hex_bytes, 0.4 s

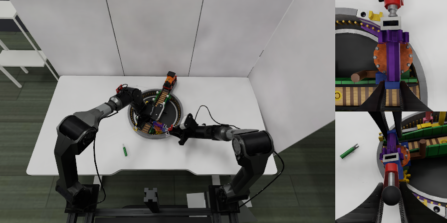R 46 837 384, -84 48 24, 38 21 90, 16. L -57 835 429, 32 94 -7, -39 6 -92, 14. Camera 939, 2 86 51, 100 -3 0

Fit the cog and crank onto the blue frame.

81781682392F80A9F4FEE800800800800800800FFF
